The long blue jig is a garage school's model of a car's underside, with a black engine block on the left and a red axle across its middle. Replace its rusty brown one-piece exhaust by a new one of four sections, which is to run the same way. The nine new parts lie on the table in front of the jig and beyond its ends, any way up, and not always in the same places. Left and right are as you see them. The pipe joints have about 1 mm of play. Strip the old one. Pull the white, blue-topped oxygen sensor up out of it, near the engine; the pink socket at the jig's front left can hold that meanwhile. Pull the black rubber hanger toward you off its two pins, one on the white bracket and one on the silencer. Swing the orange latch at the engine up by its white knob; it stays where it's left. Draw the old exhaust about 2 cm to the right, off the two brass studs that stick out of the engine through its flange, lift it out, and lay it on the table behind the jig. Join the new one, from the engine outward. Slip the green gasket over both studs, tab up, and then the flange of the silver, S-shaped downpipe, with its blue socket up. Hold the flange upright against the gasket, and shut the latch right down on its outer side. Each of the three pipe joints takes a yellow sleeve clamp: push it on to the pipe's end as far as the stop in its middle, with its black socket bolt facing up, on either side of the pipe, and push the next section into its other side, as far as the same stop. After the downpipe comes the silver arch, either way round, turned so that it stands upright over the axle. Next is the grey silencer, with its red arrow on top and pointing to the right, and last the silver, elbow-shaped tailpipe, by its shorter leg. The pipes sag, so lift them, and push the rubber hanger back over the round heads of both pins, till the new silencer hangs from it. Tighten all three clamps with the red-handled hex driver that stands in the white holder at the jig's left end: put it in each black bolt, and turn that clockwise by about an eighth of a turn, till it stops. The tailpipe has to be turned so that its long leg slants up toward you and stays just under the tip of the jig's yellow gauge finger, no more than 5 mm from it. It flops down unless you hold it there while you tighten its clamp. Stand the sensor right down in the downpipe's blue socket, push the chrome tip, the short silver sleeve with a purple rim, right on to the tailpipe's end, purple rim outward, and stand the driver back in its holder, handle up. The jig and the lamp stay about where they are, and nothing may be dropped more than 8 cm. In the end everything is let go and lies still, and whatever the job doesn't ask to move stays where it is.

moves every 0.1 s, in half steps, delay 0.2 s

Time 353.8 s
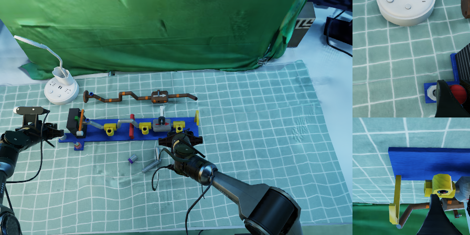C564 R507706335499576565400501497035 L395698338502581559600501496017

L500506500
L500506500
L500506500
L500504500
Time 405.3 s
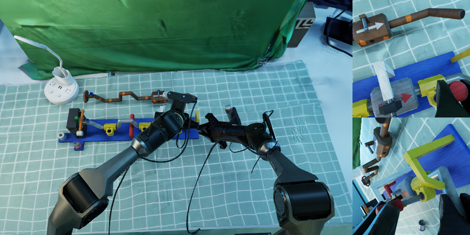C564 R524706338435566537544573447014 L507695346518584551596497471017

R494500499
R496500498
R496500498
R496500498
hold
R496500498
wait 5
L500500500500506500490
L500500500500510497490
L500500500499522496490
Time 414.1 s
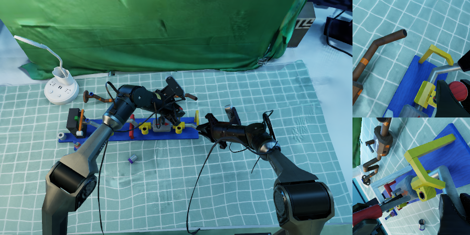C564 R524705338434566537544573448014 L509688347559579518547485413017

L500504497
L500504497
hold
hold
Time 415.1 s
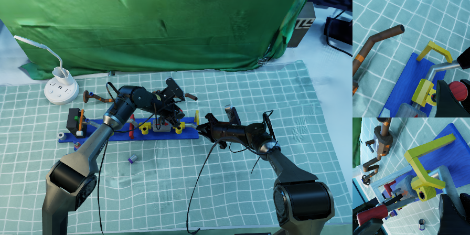C564 R524705338434566537544573448014 L507690344558580515547482414017

R512498506 L446466445510490497490
R513498508 L435466441510488497490
R513500508 L416468435512484499490
R513500508 L404468431512482499490
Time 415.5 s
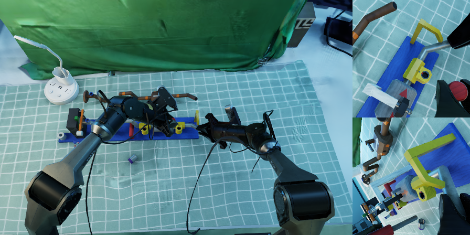C564 R524705338434566536544573448014 L498687333556580519551484416017

R513498508 L385470430513478498490
R513498508 L374472431513476498490
R513500508 L361478440514474499490
R511500509 L354482447513474501490
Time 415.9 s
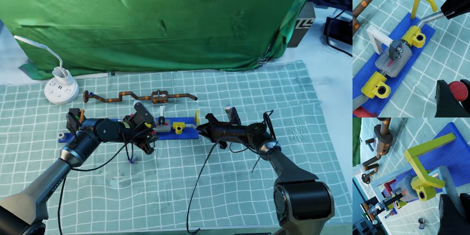C564 R524705338434565536544573448014 L481684321554580527559487420017

R511498509 L348488464513474501490
R511500509 L348494474513476501490
R510500507 L350502490511478502490
R510500507 L354508502511480502490
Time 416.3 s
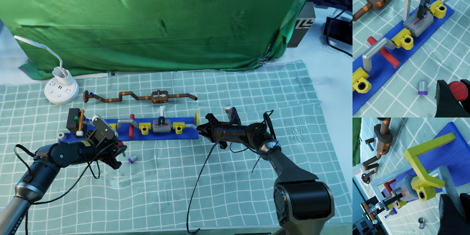C564 R524705337433565536544573448014 L455682314548578540571492430017

R510500507 L356514522511480502490
R510500507 L358518535510480500490
R509500506 L364524551508482501490
R506500505 L371530561507482500490
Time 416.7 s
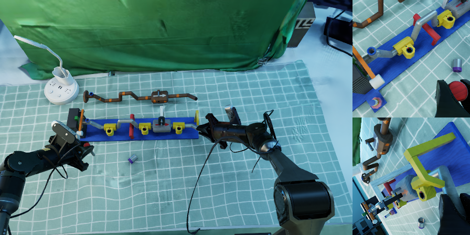C564 R524705337433565536544573448014 L429684317541575551581497441017

R506500505 L386526567507486500490
R506500505 L399522568507486500490
R505500504 L415518563507488503490
R505500504 L427518560507490503490
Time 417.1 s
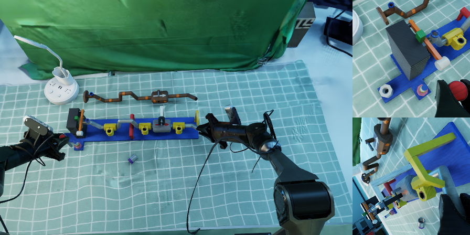C564 R524705338433565536544573448014 L409690327536574557586498449017

R505500504 L445514550504492502490
R505500504 L456510541504494502490
R505500504 L468508535503494500490
R503500505 L477510529
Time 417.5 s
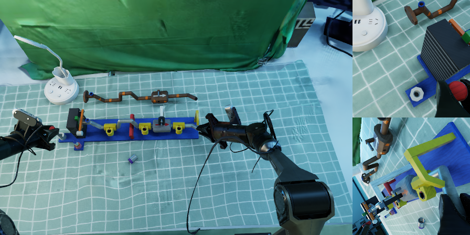C564 R524705338433565536544573448014 L399693334532573560589499453017

R503500505 L482516523
R503500505 L486520518
R504500502 L489520513
R504500502 L493516507
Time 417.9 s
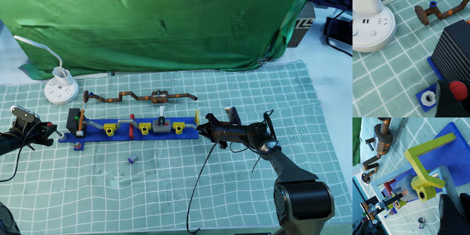C564 R524705338433565536544573448014 L397696338532572561589499454017

R502500503 L495510503
L497508502
L498506501
L498506501
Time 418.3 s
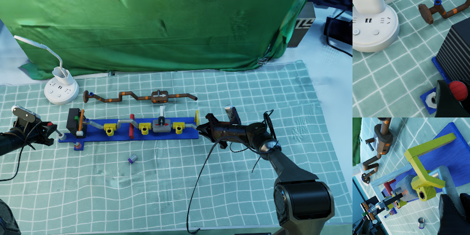C564 R524705338433565536544573448014 L396697339531572562589500455017

L498504501
L498504501
L498504501
hold
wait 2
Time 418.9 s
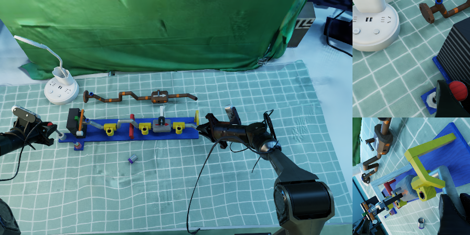C564 R524705338433565536544573448014 L396698339531572562589500455017

hold
L499502498
L499504498
R500500500497500500490 L498506497
R501500502494500499490 L498506497
R501500502493500500490 L498504497
R501500502491500501490
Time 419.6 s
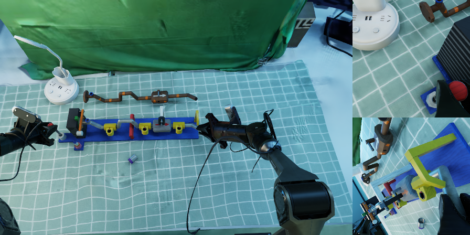C564 R524705338434566535545573448014 L396698338531572562589500455017

R501502502490500503490 L497504500
R503502500490500503490 L497504500
R503502500491500504490 L499506498
R502502503492500503490 L499506498
